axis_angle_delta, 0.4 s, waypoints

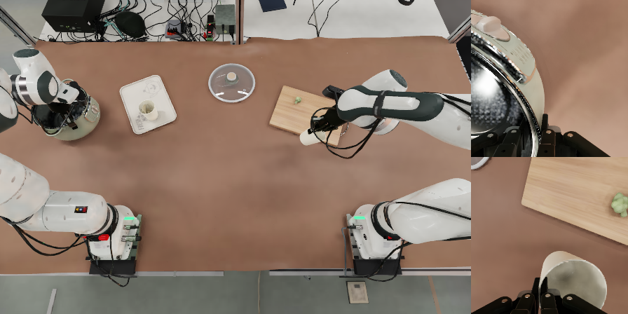R 340 -275 173, -1 44 -90, -1 -90 -44, 5. L 407 749 111, -23 14 -96, -80 -59 10, 19. Camera -89 25 1037, 35 1 -94, 0 -100 -1

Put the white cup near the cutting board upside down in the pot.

right position: 1.0 -0.5 3.2; rotation: 1.00 -0.02 0.03 18.5; gripper: 0.0
left position: -9.8 -7.5 1.1; rotation: -0.54 0.45 0.71 1.6; gripper: 0.0
